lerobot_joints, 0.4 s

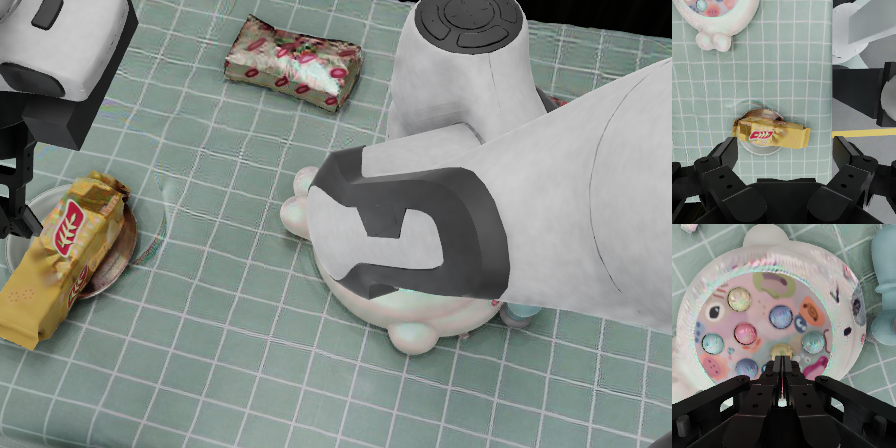R joints 18 16 10 -134 -5 150 11, 456 -8 85, 0 0 -100, -42 -91 0, 1. L joints 1 -41 -1 -154 0 112 45, 326 251 317, -1 0 -100, -100 -1 1, 85. Camera 95 -20 842, 42 11 -90, 26 -97 0
{"right_j1.pos": 17.8, "right_j2.pos": 16.3, "right_j3.pos": 9.9, "right_j4.pos": -134.2, "right_j5.pos": -5.0, "right_j6.pos": 150.2, "right_j7.pos": 10.9, "right_grip.pos": 2, "left_j1.pos": 0.9, "left_j2.pos": -41.3, "left_j3.pos": -0.6, "left_j4.pos": -153.9, "left_j5.pos": -0.5, "left_j6.pos": 112.1, "left_j7.pos": 45.4, "left_grip.pos": 100}

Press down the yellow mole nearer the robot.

{"right_j1.pos": 18.3, "right_j2.pos": 19.7, "right_j3.pos": 9.1, "right_j4.pos": -133.0, "right_j5.pos": -6.5, "right_j6.pos": 152.1, "right_j7.pos": 11.7, "right_grip.pos": 0, "left_j1.pos": 0.9, "left_j2.pos": -41.3, "left_j3.pos": -0.6, "left_j4.pos": -153.9, "left_j5.pos": -0.5, "left_j6.pos": 112.1, "left_j7.pos": 45.4, "left_grip.pos": 100}
